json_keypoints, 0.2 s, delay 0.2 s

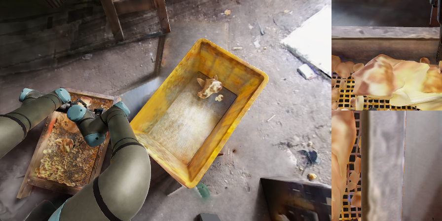R 455 371 40, -10 -8 -99, -14 -99 9, 60. L 547 500 70, -9 -71 -70, -99 14 -1, 31. Camera 353 -44 967, 25 8 -96, 7 -100 -6
{"right": {"points": [466.9, 379.9, 158.8, 460.8, 410.4, 36.2, 449.9, 331.4, 43.2]}, "left": {"points": [558.6, 584.5, 154.6, 522.4, 503.3, 70.0, 572.5, 496.1, 70.7]}}

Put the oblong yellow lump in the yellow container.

{"right": {"points": [481.9, 377.8, 139.0, 475.5, 408.1, 16.4, 464.6, 329.6, 23.4]}, "left": {"points": [557.8, 583.9, 139.4, 522.1, 502.7, 54.8, 571.5, 495.6, 55.5]}}
